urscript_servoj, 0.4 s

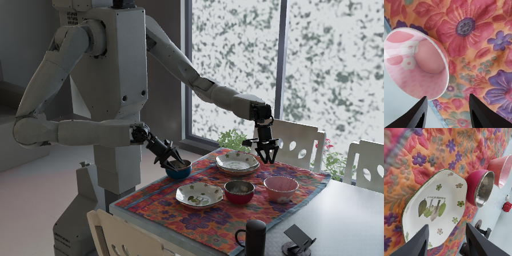R joints -3 -44 38 116 56 -8 41, 486 -99 127, 60 42 -68, 53 43 73, 40. L joints 39 23 -37 -66 -52 -9 69, 753 171 130, 32 -18 -93, -81 46 -37, 44. Torso joints -215. Base. Head 0 56. Camera 1579 -1378 908, -59 73 -34, 78 62 0
servoj([-0.0589, -0.7734, 0.6691, 2.0166, 0.9784, -0.1403, 0.7081]) # right
rq_move(143) # right
servoj([0.6881, 0.4069, -0.6432, -1.1536, -0.8995, -0.1652, 1.1975]) # left
rq_move(130) # left
set_torso([-0.215])
set_base([0.000, 0.000, 0.0000])
set_head([0.0000, 0.9847])

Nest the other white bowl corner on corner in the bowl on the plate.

servoj([0.0172, -0.8798, 0.5911, 1.9547, 0.8818, -0.0490, 0.5865]) # right
rq_move(129) # right
servoj([0.6869, 0.4077, -0.6432, -1.1514, -0.8995, -0.1652, 1.2006]) # left
rq_move(127) # left
set_head([0.0000, 0.9873])
